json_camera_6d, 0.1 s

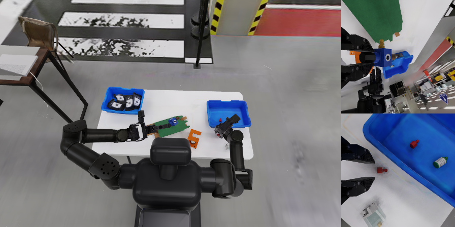R 357 153 1367, 8 33 94, 61 73 -31, 32. L -17 83 1246, 82 -12 55, 53 -17 -83, 25. Camera 1323, -1 -50 -86
{"right": {"position": [0.357, 0.153, 1.367], "rotation": [0.788, -0.598, 0.143, 0.610, 0.730, -0.307], "gripper": 0.032}, "left": {"position": [-0.017, 0.083, 1.246], "rotation": [-0.195, -0.978, 0.070, 0.532, -0.166, -0.830], "gripper": 0.025}}

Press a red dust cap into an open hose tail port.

{"right": {"position": [0.356, 0.152, 1.367], "rotation": [0.788, -0.599, 0.143, 0.611, 0.729, -0.308], "gripper": 0.032}, "left": {"position": [-0.017, 0.083, 1.246], "rotation": [-0.195, -0.978, 0.070, 0.534, -0.166, -0.829], "gripper": 0.000}}
